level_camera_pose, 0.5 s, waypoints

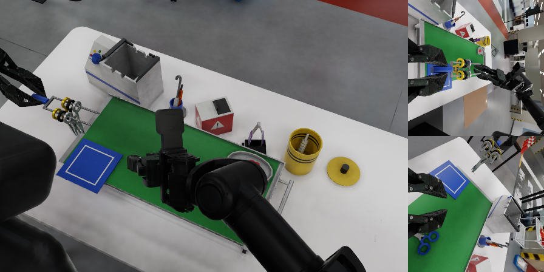R -138 848 499, -42 68 60, 91 30 30, 26. L -373 774 612, 82 42 -39, -43 1 -90, 14. Camera 1007, 0 83 55, 100 0 0
R466712375458568560591530530026 L407694403582542461457501410014

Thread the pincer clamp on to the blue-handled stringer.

R474713372487592537597519485026 L407694403582542461457501410000
